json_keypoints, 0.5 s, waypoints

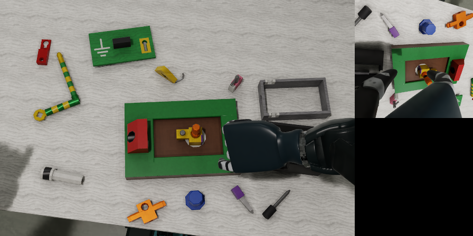R 422 -77 165, 10 27 -96, -22 95 24, 47, tips -5 58 202, 1 119 199, -12 80 139, -35 88 135, -57 99 133. L 345 359 225, 16 -29 -94, 96 -16 21, 49, tips -17 71 179, -7 172 173, 5 111 123, 28 117 119, 51 127 115. Camera 196 -3 1006, 33 5 -94, 14 -99 0
{"right": {"points": [409.9, -109.4, 280.2, 429.5, -108.6, 157.1, 415.2, -45.4, 173.4], "thumb": [-5.2, 58.3, 201.6], "index": [0.8, 119.1, 198.7], "middle": [-12.1, 80.1, 138.5], "ring": [-34.9, 88.4, 134.6], "little": [-57.3, 99.3, 133.4]}, "left": {"points": [325.5, 394.4, 337.6, 378.2, 353.8, 231.9, 311.7, 364.6, 217.1], "thumb": [-16.6, 71.1, 179.5], "index": [-7.4, 172.0, 173.0], "middle": [4.9, 111.1, 123.3], "ring": [28.0, 117.3, 118.8], "little": [51.3, 127.2, 115.1]}}

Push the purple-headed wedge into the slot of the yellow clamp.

{"right": {"points": [390.4, -90.5, 266.1, 424.7, -118.1, 148.6, 376.1, -63.4, 144.4], "thumb": [-5.3, 58.7, 201.6], "index": [0.7, 118.2, 198.5]}, "left": {"points": [325.4, 394.2, 337.5, 379.9, 353.3, 232.2, 309.6, 364.9, 216.6], "index": [-7.4, 171.8, 173.0]}}
